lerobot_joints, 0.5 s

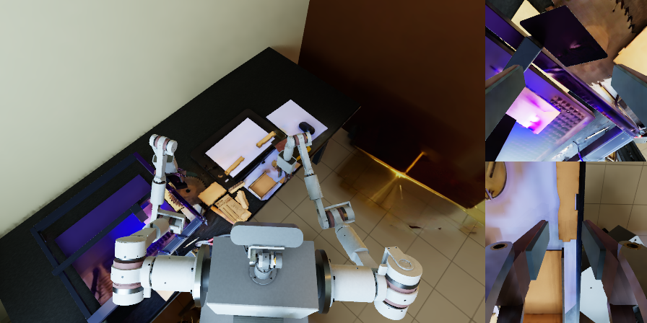R joints 148 -101 -103 -53 5 112 60, 568 -117 33, 0 0 -100, -66 -75 0, 32. L joints -120 -88 101 -114 -13 143 -20, 467 403 145, -1 -1 -100, 2 -100 1, 78. Camera -158 36 1361, 52 4 -85, 5 -100 -1
{"right_j1.pos": 148.4, "right_j2.pos": -100.9, "right_j3.pos": -102.7, "right_j4.pos": -53.1, "right_j5.pos": 5.5, "right_j6.pos": 112.0, "right_j7.pos": 59.8, "right_grip.pos": 41, "left_j1.pos": -120.1, "left_j2.pos": -88.1, "left_j3.pos": 100.9, "left_j4.pos": -114.3, "left_j5.pos": -13.0, "left_j6.pos": 143.0, "left_j7.pos": -19.9, "left_grip.pos": 100}

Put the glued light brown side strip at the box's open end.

{"right_j1.pos": 148.3, "right_j2.pos": -100.2, "right_j3.pos": -104.3, "right_j4.pos": -52.4, "right_j5.pos": 7.4, "right_j6.pos": 111.1, "right_j7.pos": 60.6, "right_grip.pos": 41, "left_j1.pos": -120.1, "left_j2.pos": -88.1, "left_j3.pos": 100.9, "left_j4.pos": -114.3, "left_j5.pos": -13.0, "left_j6.pos": 143.0, "left_j7.pos": -19.9, "left_grip.pos": 100}
